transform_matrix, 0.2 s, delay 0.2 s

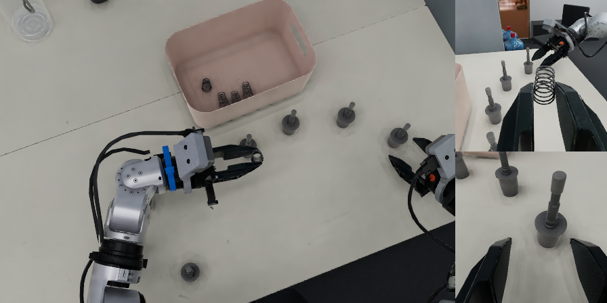R 261 -368 37, 84 26 -48, 28 -96 -2, 52. L 299 -98 156, -12 -99 -6, -99 12 1, 17. Camera 73 17 954, 29 -10 -95, -32 -95 0
right matrix: 0.471 0.280 0.837 0.261 0.117 -0.960 0.255 -0.368 0.875 -0.022 -0.484 0.037; gripper: 0.052
left matrix: 0.007 -0.993 -0.116 0.299 -0.064 0.116 -0.991 -0.098 0.998 0.015 -0.063 0.156; gripper: 0.017

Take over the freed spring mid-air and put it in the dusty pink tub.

right matrix: 0.379 0.446 0.811 0.251 0.175 -0.895 0.410 -0.333 0.909 -0.013 -0.418 0.078; gripper: 0.053
left matrix: 0.008 -0.993 -0.114 0.299 -0.064 0.113 -0.992 -0.098 0.998 0.015 -0.062 0.156; gripper: 0.002
